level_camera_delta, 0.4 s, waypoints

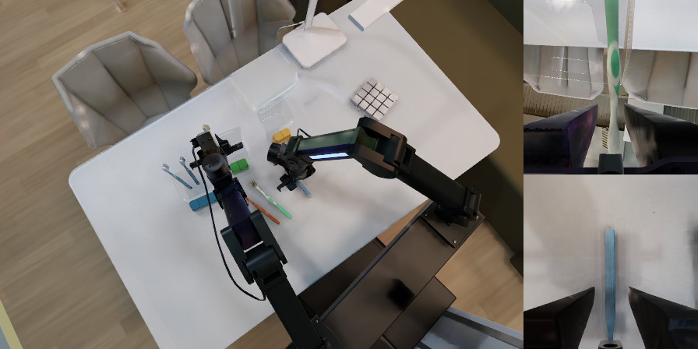R 130 1011 192, 14 98 -17, -78 0 -63, 36. L -157 890 308, -28 43 86, -93 12 -36, 25. Camera 1032, 0 98 21, 100 0 0

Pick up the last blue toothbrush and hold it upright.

R502511502501500501464 L512478469501500501501
